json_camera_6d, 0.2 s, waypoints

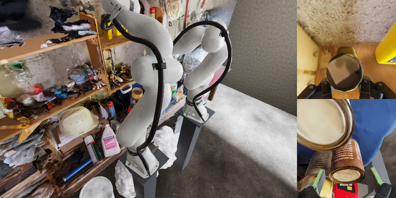R 46 -80 1368, -28 84 46, 85 44 -29, 86. L -263 -473 987, -56 22 80, 69 -41 60, 39. Camera 976, 0 -75 -66
{"right": {"position": [0.046, -0.080, 1.368], "rotation": [0.446, -0.306, 0.841, 0.849, 0.441, -0.289], "gripper": 0.086}, "left": {"position": [-0.263, -0.473, 0.987], "rotation": [-0.460, -0.885, -0.075, 0.688, -0.409, 0.600], "gripper": 0.039}}

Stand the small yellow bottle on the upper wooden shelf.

{"right": {"position": [0.046, -0.080, 1.368], "rotation": [0.445, -0.306, 0.841, 0.850, 0.441, -0.289], "gripper": 0.086}, "left": {"position": [-0.282, -0.461, 0.997], "rotation": [-0.485, -0.870, -0.090, 0.663, -0.433, 0.611], "gripper": 0.020}}
